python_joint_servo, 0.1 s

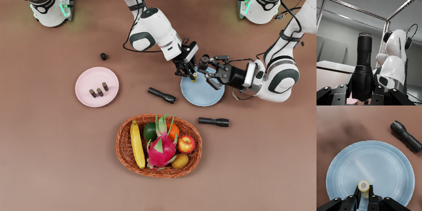R joints 73 49 -15 -102 -18 192 31, 366 175 48, 38 55 -75, 83 -56 1, 18. L joints -1 34 -7 -126 -89 76 144, 421 181 244, -22 -93 30, -94 29 19, 38. Camera 856 33 1050, -33 -2 -94, 0 100 -2
right.servo_j([1.271, 0.855, -0.264, -1.784, -0.321, 3.349, 0.541])
right.gripper.move(0.018)
left.servo_j([-0.020, 0.587, -0.114, -2.191, -1.549, 1.320, 2.516])
left.gripper.move(0.038)

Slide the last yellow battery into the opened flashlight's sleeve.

right.servo_j([1.194, 0.745, -0.172, -1.827, -0.337, 3.243, 0.536])
right.gripper.move(0.000)
left.gripper.move(0.000)
